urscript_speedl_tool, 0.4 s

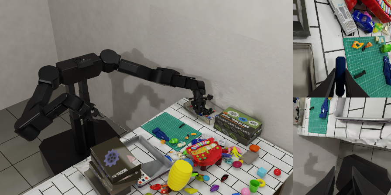R -263 1069 1353, 65 74 17, -48 58 -66, 28. L 314 1141 1504, 1 77 -64, -77 -40 -50, 16. Base. Camera 1225, 0 56 83, 100 0 0

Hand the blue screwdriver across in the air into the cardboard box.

speedl(in_tool([0.000, 0.000, 0.000, 0.00, 0.00, 0.00]), a=5) # right
rq_move(179) # right
speedl(in_tool([0.034, -0.132, -0.037, 0.42, -0.03, 0.15]), a=5) # left
rq_move(229) # left
set_base([0.000, 0.000, 0.000])
